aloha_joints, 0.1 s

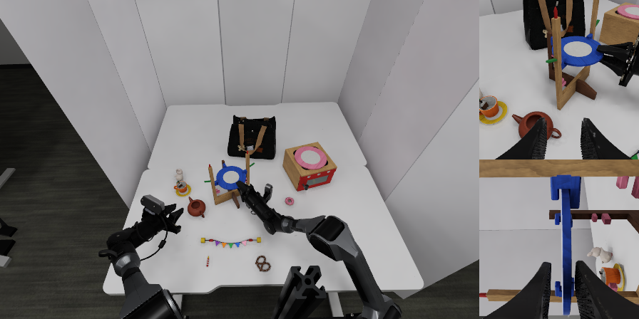R joints 38 135 -80 7 -51 84, 479 91 152, 81 59 2, 0 2 -100, 19. L joints 39 65 -38 -75 63 107, 303 305 255, 77 -46 -44, -51 -86 -1, 26. Camera -129 78 961, 68 1 -73, 0 -100 -2
[0.675, 1.141, -0.658, -1.316, 1.108, 1.863, 0.26, 0.664, 2.357, -1.400, 0.123, -0.892, 1.472, 0.19]

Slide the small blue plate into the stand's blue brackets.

[0.675, 1.141, -0.658, -1.316, 1.108, 1.863, 0.27, 0.667, 2.303, -1.275, 0.115, -0.958, 1.480, 0.20]
